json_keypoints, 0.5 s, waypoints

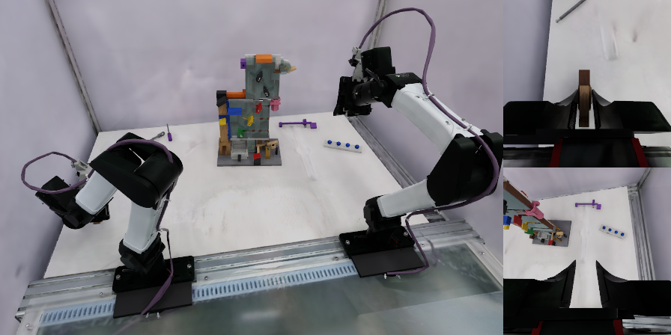R 296 -280 273, 84 3 -54, -4 -99 -13, 40. L 222 468 61, 87 4 -48, 0 -100 -8, 26. Camera -472 137 727, 76 -14 -63, -17 -98 0
{"right": {"points": [194.3, -283.9, 336.9, 296.8, -250.0, 276.5, 294.4, -309.7, 268.9]}, "left": {"points": [116.9, 463.4, 119.0, 221.8, 444.8, 59.1, 221.8, 491.1, 62.7]}}

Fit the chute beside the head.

{"right": {"points": [209.4, -262.5, 357.6, 299.8, -227.3, 280.9, 281.8, -279.9, 258.8]}, "left": {"points": [153.2, 458.4, 148.1, 256.9, 444.8, 88.5, 260.7, 463.6, 94.1]}}
